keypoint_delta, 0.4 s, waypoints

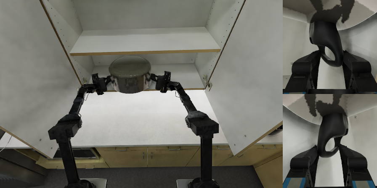R 103 696 770, -52 37 77, 21 -82 54, 33. L -284 705 768, 44 42 79, 21 81 -55, 33. Camera 1077, -2 74 67, 100 3 0

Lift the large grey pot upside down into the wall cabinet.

R501498484496516484500512500 L500484483503515487497509501
